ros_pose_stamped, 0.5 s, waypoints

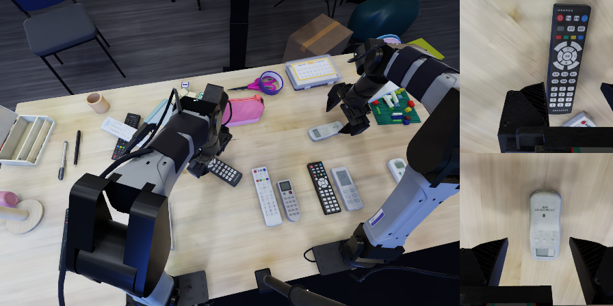R 390 -348 63, 5 -1 -100, -99 -12 -5, 82. L 328 78 64, 8 -4 -100, 71 -69 8, 79. Camera 71 74 661, 40 -8 -91, -19 -98 0
right_pose: {position: {x: 0.3895, y: -0.3483, z: 0.0630}, orientation: {x: -0.749, y: 0.662, z: -0.024, w: 0.013}}
right_gripper: {position: 0.0825}
left_pose: {position: {x: 0.3282, y: 0.0775, z: 0.0642}, orientation: {x: 0.920, y: 0.390, z: 0.028, w: 0.032}}
left_gripper: {position: 0.0793}

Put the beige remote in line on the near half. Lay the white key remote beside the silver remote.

right_pose: {position: {x: 0.3800, y: -0.3342, z: 0.0170}, orientation: {x: -0.749, y: 0.659, z: 0.058, w: 0.036}}
right_gripper: {position: 0.0829}
left_pose: {position: {x: 0.3259, y: 0.0759, z: 0.0182}, orientation: {x: 0.922, y: 0.386, z: -0.004, w: -0.002}}
left_gripper: {position: 0.0796}
